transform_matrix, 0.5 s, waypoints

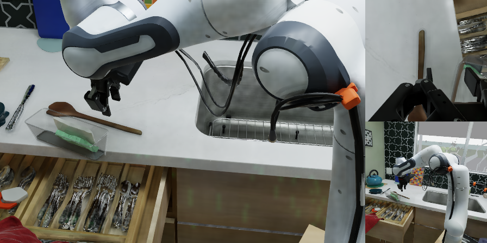R 617 -90 376, 6 -20 -98, -20 96 -21, 49. Camera -19 553 1002, 44 -66 -61, -83 -56 0
matrix: -0.978 -0.202 0.059 0.617 -0.210 0.956 -0.204 -0.090 -0.015 -0.212 -0.977 0.376; gripper: 0.049

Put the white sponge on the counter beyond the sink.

matrix: -0.993 -0.117 0.032 0.681 -0.121 0.937 -0.326 0.008 0.008 -0.328 -0.945 0.397; gripper: 0.055
